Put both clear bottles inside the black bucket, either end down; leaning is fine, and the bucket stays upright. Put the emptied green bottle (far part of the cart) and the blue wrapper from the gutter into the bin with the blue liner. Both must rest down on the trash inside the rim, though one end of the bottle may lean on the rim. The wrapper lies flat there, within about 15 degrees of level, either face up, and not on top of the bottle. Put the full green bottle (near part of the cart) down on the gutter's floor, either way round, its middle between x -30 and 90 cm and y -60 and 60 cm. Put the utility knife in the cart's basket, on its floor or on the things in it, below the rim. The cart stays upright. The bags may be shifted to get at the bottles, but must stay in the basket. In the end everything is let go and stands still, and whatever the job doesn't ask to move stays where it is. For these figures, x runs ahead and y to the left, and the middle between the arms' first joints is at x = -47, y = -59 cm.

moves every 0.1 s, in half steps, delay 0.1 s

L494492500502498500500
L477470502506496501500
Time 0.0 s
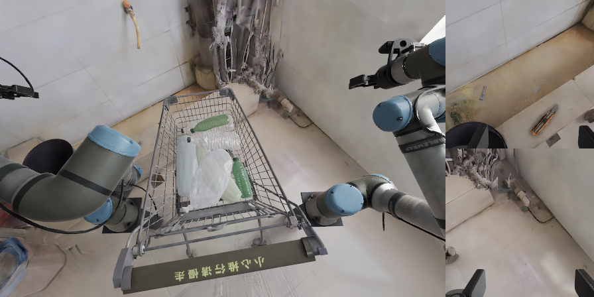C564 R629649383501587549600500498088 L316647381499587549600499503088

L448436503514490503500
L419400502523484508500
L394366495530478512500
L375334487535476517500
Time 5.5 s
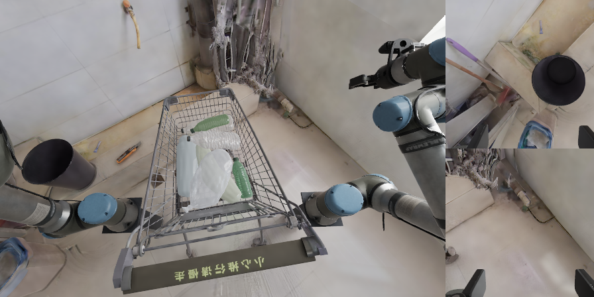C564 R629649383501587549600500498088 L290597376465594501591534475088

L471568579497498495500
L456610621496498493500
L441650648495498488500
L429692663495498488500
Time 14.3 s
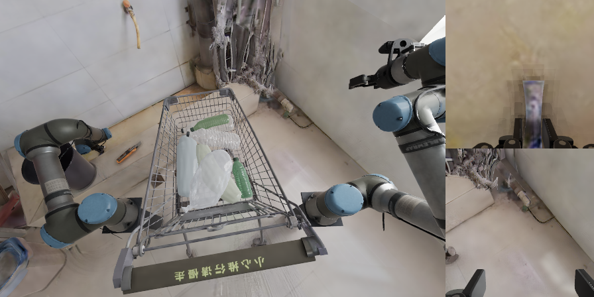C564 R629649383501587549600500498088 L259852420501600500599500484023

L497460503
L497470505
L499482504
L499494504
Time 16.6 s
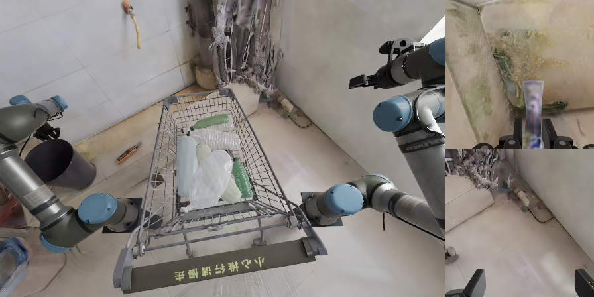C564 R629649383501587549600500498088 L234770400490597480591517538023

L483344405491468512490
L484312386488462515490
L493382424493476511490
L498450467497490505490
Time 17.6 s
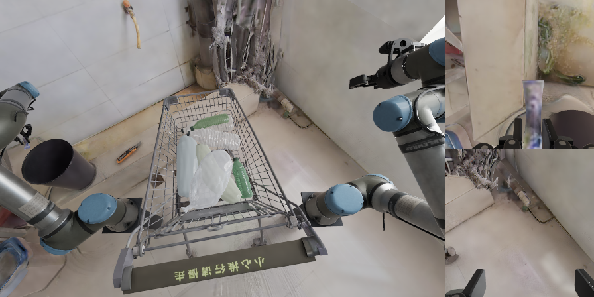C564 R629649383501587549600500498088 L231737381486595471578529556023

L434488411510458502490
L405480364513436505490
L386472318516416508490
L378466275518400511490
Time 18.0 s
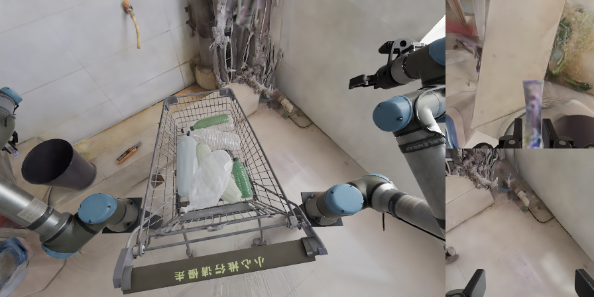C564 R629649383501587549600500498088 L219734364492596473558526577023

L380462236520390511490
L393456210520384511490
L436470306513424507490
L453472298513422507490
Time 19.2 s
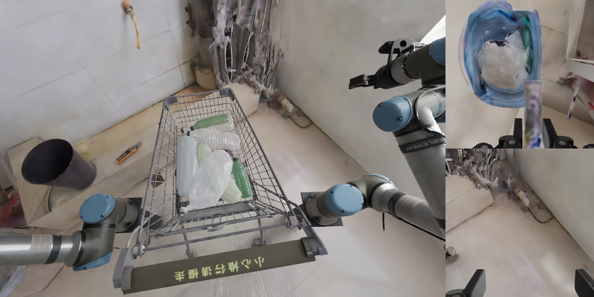C564 R629649383501587549600500498088 L195715238501600499412502548023

L508490454501484502490
L503500488
L500500500
hold
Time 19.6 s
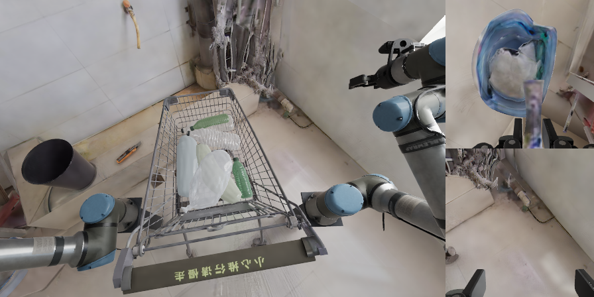C564 R629649383501587549600500498088 L196714232500600500409500542023

hold
L494520499
L484578498500506500490
L474660495500512500490
L479734495500520498490
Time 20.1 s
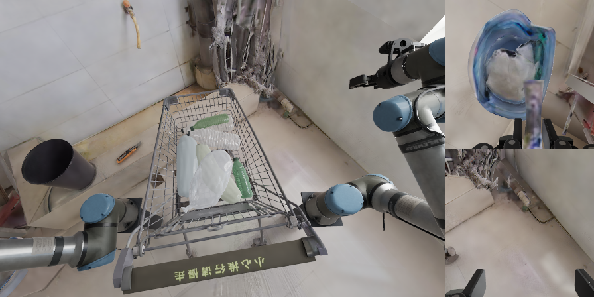C564 R629649383501587549600500498088 L194725232500600500411500545023

L491774494500522498490
L514782495500522498490
L532762498500520498490
L541712500500518498490
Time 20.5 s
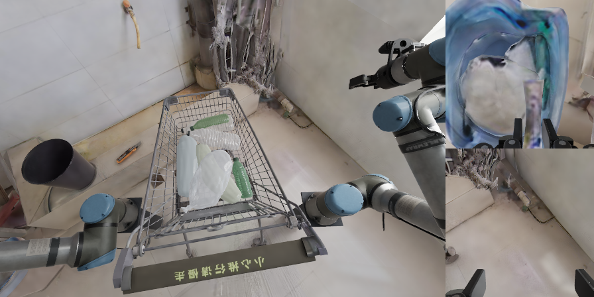C564 R629649383501587549600500498088 L194773231500600500417500556023

L533638500500512500490
L518566501
L506520500
L502506499
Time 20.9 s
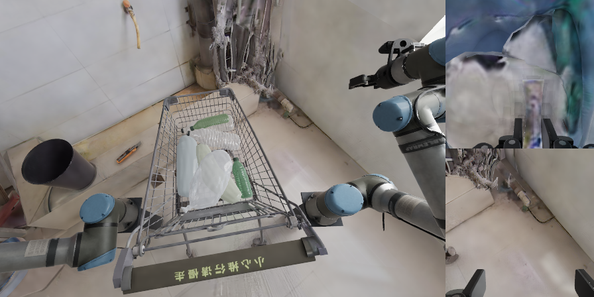C564 R629649383501587549600500498088 L198790231499600500420500560023

L502506499
L502506499
hold
hold
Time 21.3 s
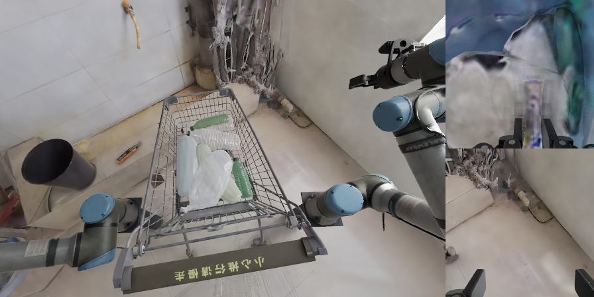C564 R629649383501587549600500498088 L198791231500600500420500560023

hold
L500512500
L500524500
L500524502500502498490
L500520502
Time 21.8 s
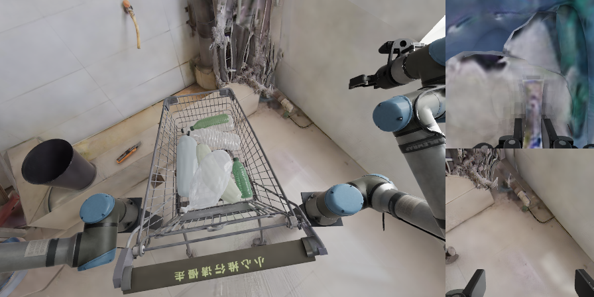C564 R629649383501587549600500498088 L198793231500600500420500561023

L500518502
L500516500
L498506500
L498500501500500500518
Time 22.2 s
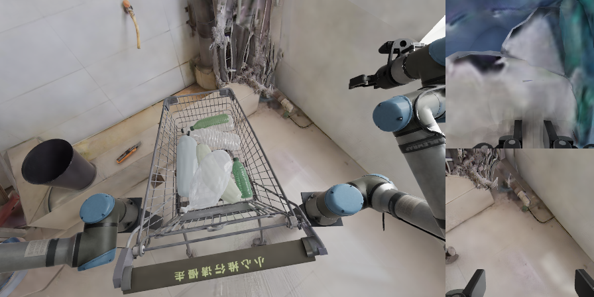C564 R629649383501587549600500498088 L198796231501600500421501561023

L500500502500500500518
L500500502500500500518
L500500500500500500510
hold
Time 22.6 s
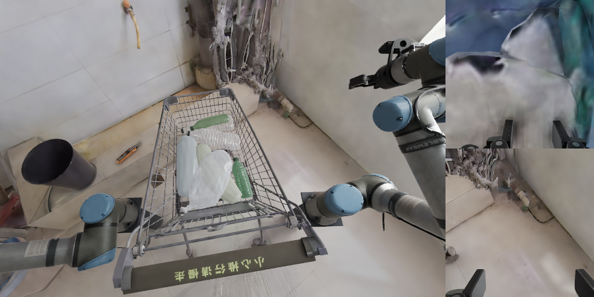C564 R629649383501587549600500498088 L198796231501600500421501561041

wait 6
L500488500
L500476500
L500470500
L500468500500500502516
L500468500500500502516
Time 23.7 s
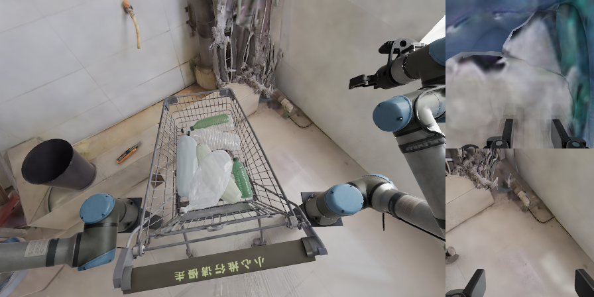C564 R629649383501587549600500498088 L198793231501600500421501561042

L500464500500500500514
L498464501
L500464502
L498460501
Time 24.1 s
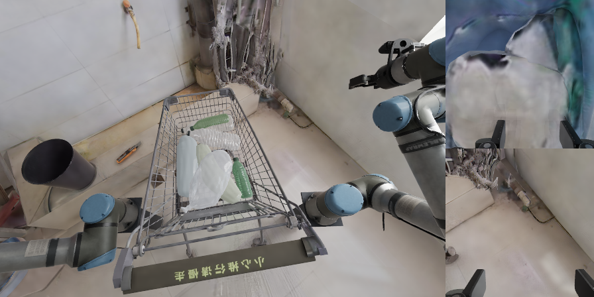C564 R629649383501587549600500498088 L199788231501600500421501561057

L498462500
L500468500
L500482500
L500490500
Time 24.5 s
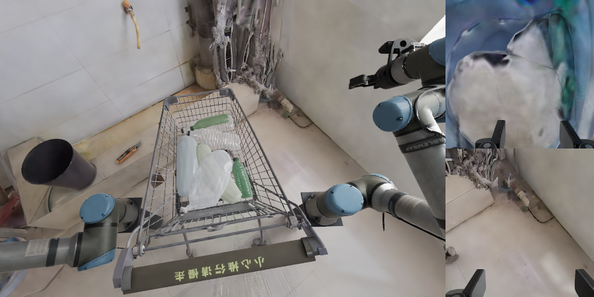C564 R629649383501587549600500498088 L198782231501600500421501561057

hold
hold
L499488518500504500500
L497460569500516500500
L502418645502534499500
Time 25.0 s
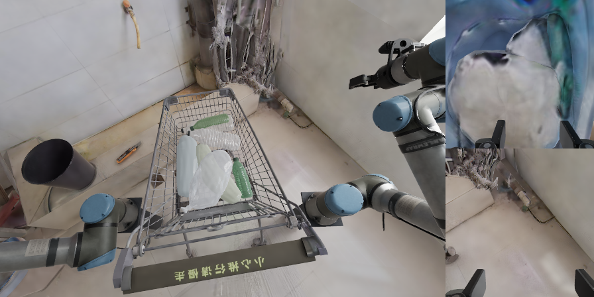C564 R629649383501587549600500498088 L198780235501600500423501563057

L516376719503554495500
L545346776504570493500
L537392691503550495500
L569384706503556495500
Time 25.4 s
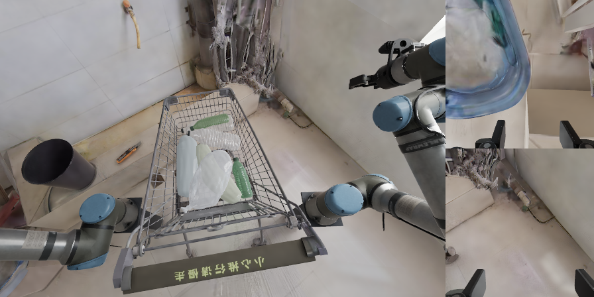C564 R629649383501587549600500498088 L204756277505600501450502587057

L614368732504568493500
L605380711503560495500
L632384693503562495500
L674382689502572492500
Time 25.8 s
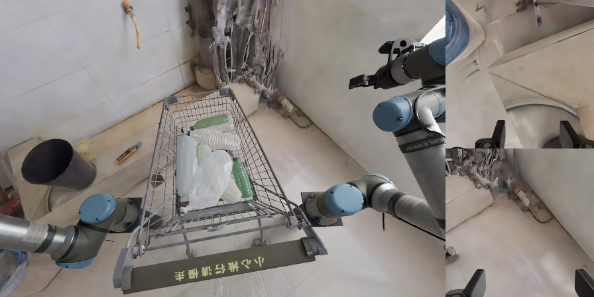C564 R629649383501587549600500498088 L220738308509600501480501598057

L658392671502566492500
L670404635502564492500
L692412613502566490500
L674420601502560492500
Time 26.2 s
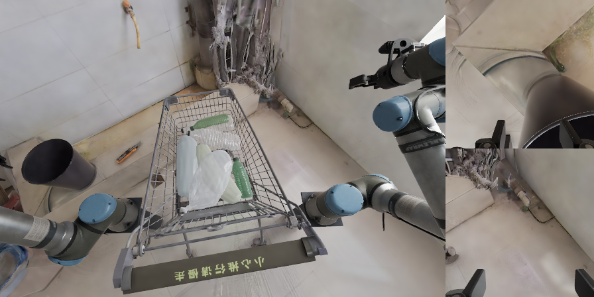C564 R629649383501587549600500498088 L255718340514599496527500596057

L659434564501554494500
L658446543501554494500
L695436544502566492500
L646458519500550492500
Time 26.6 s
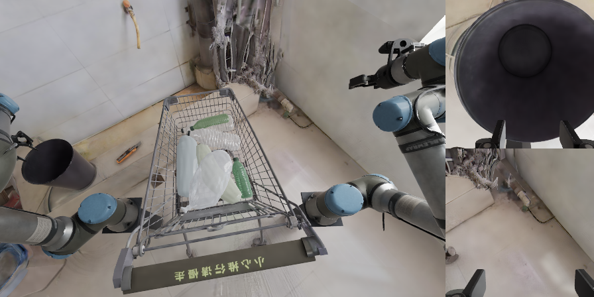C564 R629649383501587549600500498088 L285706350516598492559497580057

L589476506499532496500
L539490500500514498500
L511498499
hold
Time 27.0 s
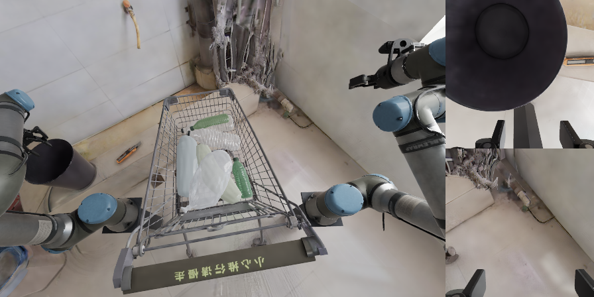C564 R629649383501587549600500498088 L297703351517598489570496572057

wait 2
L502498507500504500500
L513494528502512500500
L530488559502524500500
L551482590503538503500
L571478615505550503500
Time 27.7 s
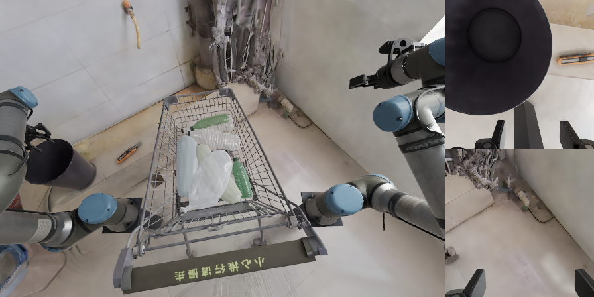C564 R629649383501587549600500498088 L300702357516598489576495565057

L599474635508562502500
L627470648508570502500
L659466652508578502500
L687462649508584502500
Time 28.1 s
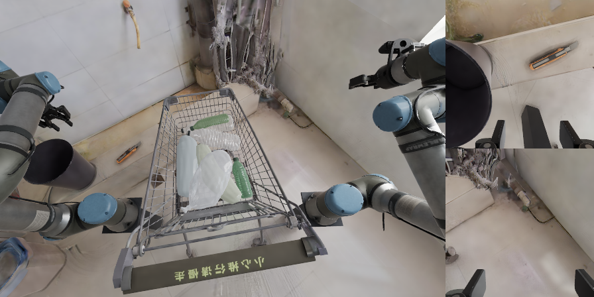C564 R629649383501587549600500498088 L323696384509599488597494525057

L716460640508588500500
L741460622508590500500
L762460598508592500500
L776460569508592500500
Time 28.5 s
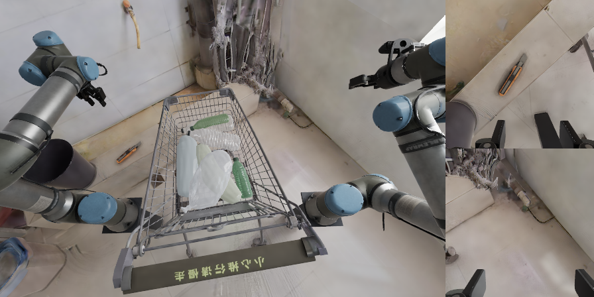C564 R629649383501587549600500498088 L364689407503600491595495470057

L781458539508590500500
L780460510509588498500
L766462486509582498500
L747468462507576498500
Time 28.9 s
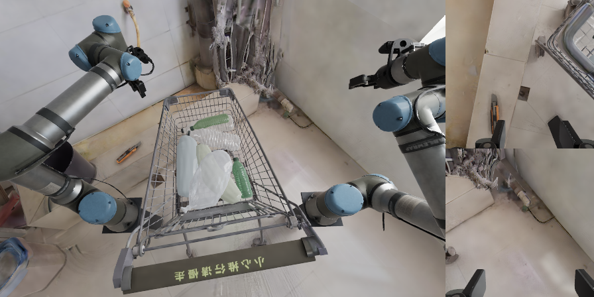C564 R629649383501587549600500498088 L408683412500600495569496428057

L722470448506568500500
L689474439504560499500
L653478442504548499500
L611486452502536499500
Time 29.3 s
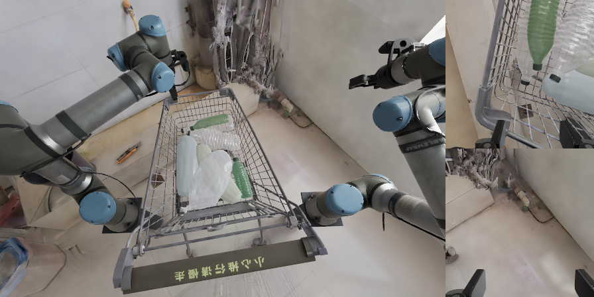C564 R629649383501587549600500498088 L447677403500600499534499406057

L568492468502522500500
L528496487500510500500
L507498498
hold
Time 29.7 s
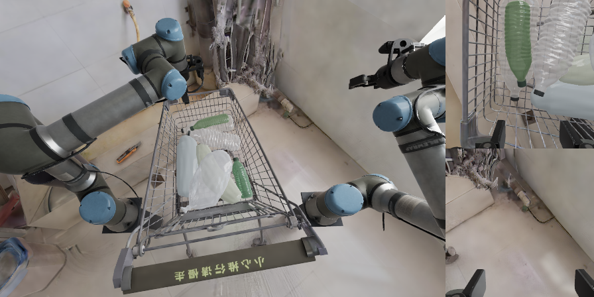C564 R629649383501587549600500498088 L459676397500600500522500402057

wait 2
L502514500
L506546500499508498500
L509594496497516495500
L507636487496524493500
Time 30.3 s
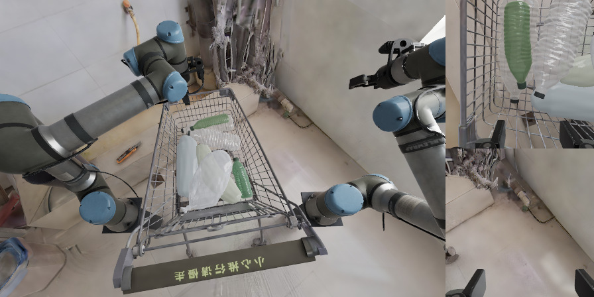C564 R629649383501587549600500498088 L460682397501600499517499401057

L499662479496528491500
L490670468496530491500
L479664462497530489500
L472644456496528491500
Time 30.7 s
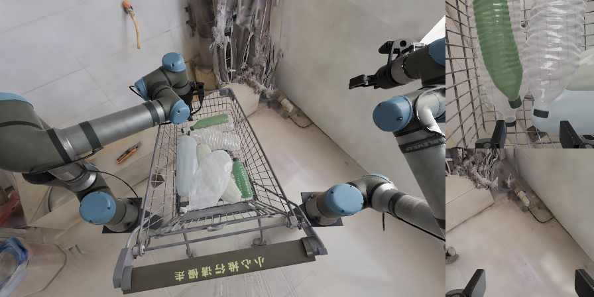C564 R629649383501587549600500498088 L459708393506600497502496400057

L471614460496522491500
L480572472497514495500
L489532487499506498500
L497508497
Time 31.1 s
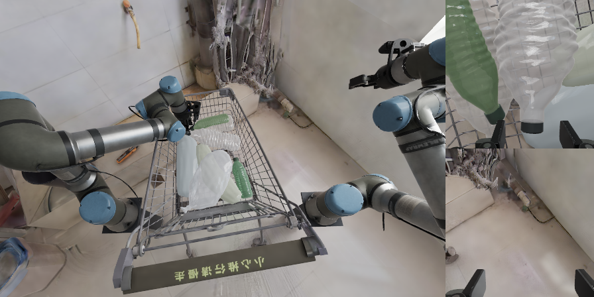C564 R629649383501587549600500498088 L455727387510599494489495401057

hold
hold
hold
L500514498497500495505
L500524498492498490505
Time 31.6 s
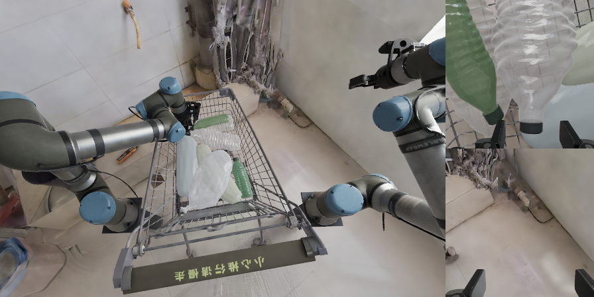C564 R629649383501587549600500498088 L455727387511599493488495401057

L500528498493498488505
L500528498494498490500
L503530497496500493500
L503534497494498492500
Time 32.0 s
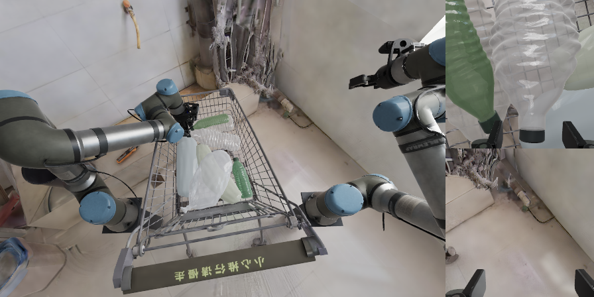C564 R629649383501587549600500498088 L455733387517598489489491401062

L503534495495498495500
L503534495
L503526495
L503514497
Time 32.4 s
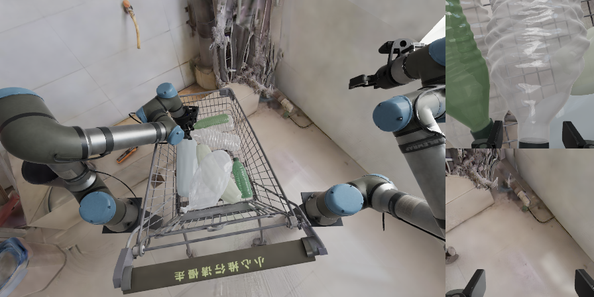C564 R629649383501587549600500498088 L456738386520597488489490401062

L500504498
L500502500500500500460
L500502500500500500460
L500502500500500500460
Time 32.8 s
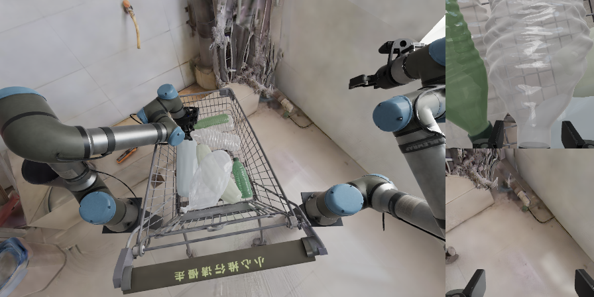C564 R629649383501587549600500498088 L456739386520597488489490401051

L500500498500500500460
L500500500500500500460
L500500500500500500460
hold
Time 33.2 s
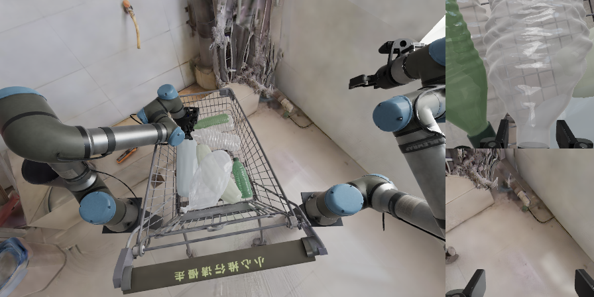C564 R629649383501587549600500498088 L456739386520597488489490401051

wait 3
L492492500501496502490
L483484502501494504490
L474478504500490506490
L479474503500490506490
L483470504502488507490
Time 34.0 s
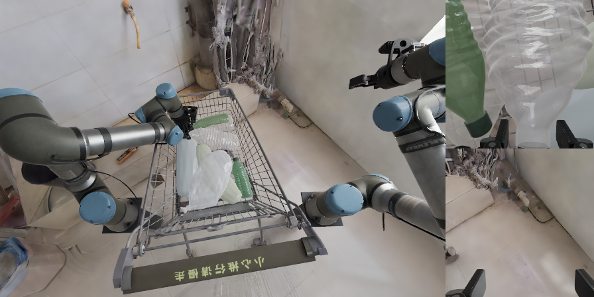C564 R629649383501587549600500498088 L453737386517598488493489401051

L486466505502490509490
L491476504501494504490
L497476503501496504490
L498474501501496504490
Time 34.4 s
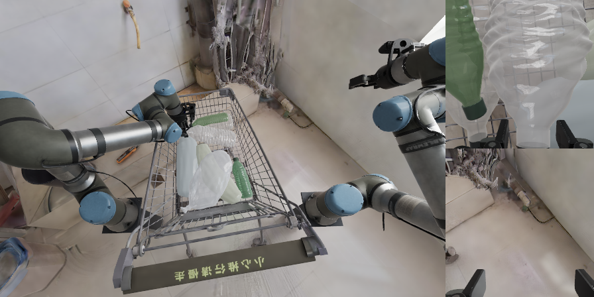C564 R629649383501587549600500498088 L450732386514598490499490401051

L498464501500496506490
L498462501501498504490
L498464501501498504490
L500472502
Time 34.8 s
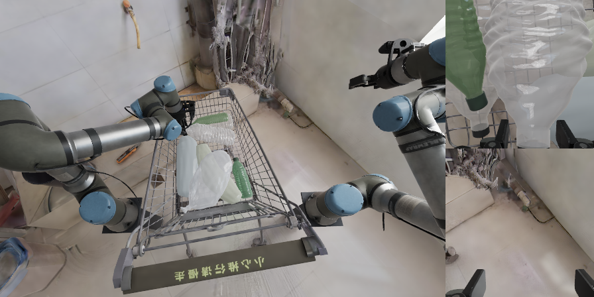C564 R629649383501587549600500498088 L449726386510599490502490401051

L501484502
L502492500
L502496500
L502496500
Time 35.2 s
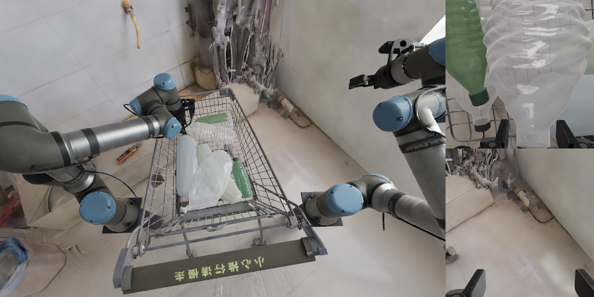C564 R629649383501587549600500498088 L449724386510599490502490401051

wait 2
L495468511500496498490
L473386534503486488490
L435280553508472477490
L392196549512462468490
L417286524507474479490
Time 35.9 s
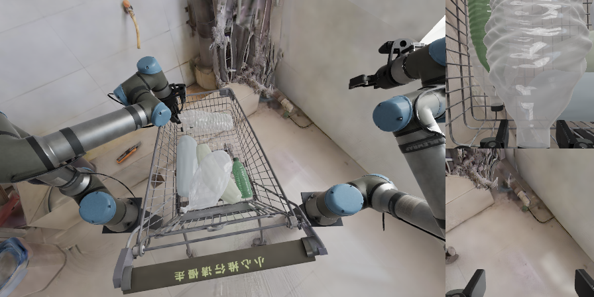C564 R629649383501587549600500498088 L440692394521598496515493401051

L403292500507476479490
L400310478509478482490
L393298473511476480490
L448408478504488491460
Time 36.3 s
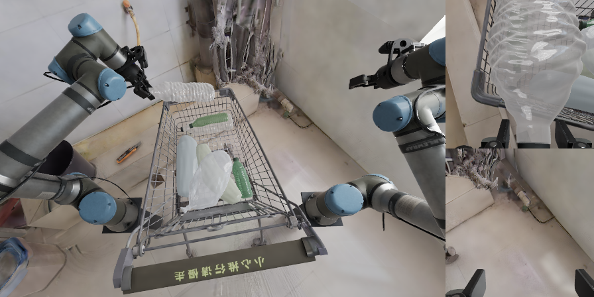C564 R629649383501587549600500498088 L424659392532595504527495404049

L487478495500496498460
L500500500500500500460
hold
hold
